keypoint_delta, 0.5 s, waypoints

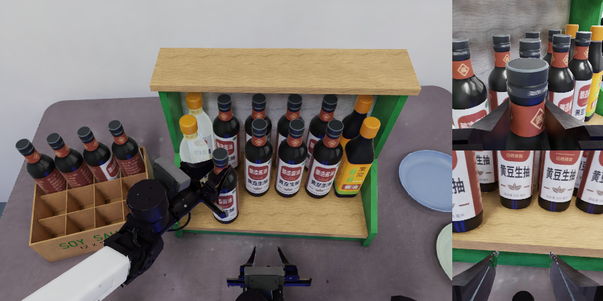R 54 772 297, 3 26 97, 100 -2 -3, 46. L -39 598 410, 70 4 72, 72 -1 -70, 28. Camera 871, -4 80 60, 100 5 0

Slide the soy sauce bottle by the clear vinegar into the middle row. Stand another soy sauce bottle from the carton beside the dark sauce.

R500500500504500500495500500 L498499498514497486486497513
